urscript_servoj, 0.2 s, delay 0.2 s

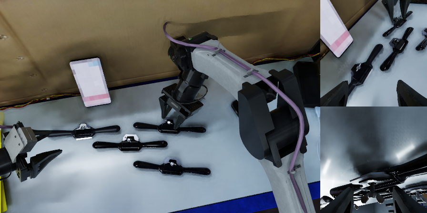R joints 16 144 115 -76 -30 68, 382 -34 32, -35 42 -84, -82 -57 6, 42. L joints 32 119 74 -63 63 109, 349 273 111, 36 -83 -44, -91 -40 1, 53. Camera 112 50 739, 41 -8 -91, -19 -98 0
servoj([0.2748, 2.5128, 2.0145, -1.3343, -0.5208, 1.1842]) # right
rq_move(137) # right
servoj([0.5656, 2.0682, 1.2900, -1.0941, 1.0953, 1.8952]) # left
rq_move(104) # left

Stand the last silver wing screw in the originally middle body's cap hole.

servoj([0.2739, 2.4985, 2.0561, -1.3891, -0.5205, 1.1827]) # right
rq_move(135) # right
rq_move(106) # left
